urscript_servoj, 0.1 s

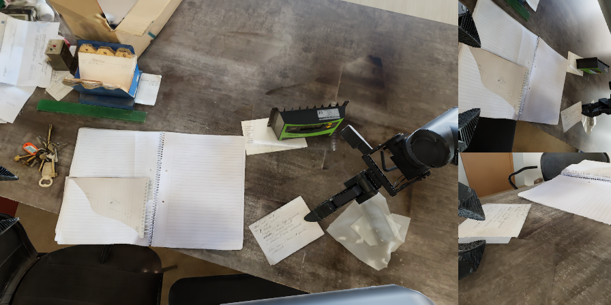R joints -75 -56 110 -88 -94 48 42, 268 -160 27, -35 73 -58, 31 -50 -81, 28. L joints -21 97 -58 -79 57 -35 -68, 322 441 168, 15 -75 -65, -98 -20 0, 80. Camera 158 41 800, 35 -2 -94, -6 -100 0
servoj([-1.3079, -0.9755, 1.9250, -1.5424, -1.6375, 0.8432, 0.7289]) # right
rq_move(180) # right
servoj([-0.3715, 1.6966, -1.0204, -1.3838, 0.9979, -0.6027, -1.1863]) # left
rq_move(39) # left

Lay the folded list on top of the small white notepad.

servoj([-1.3096, -0.9748, 1.9218, -1.5495, -1.6462, 0.8468, 0.7158]) # right
rq_move(255) # right
rq_move(38) # left
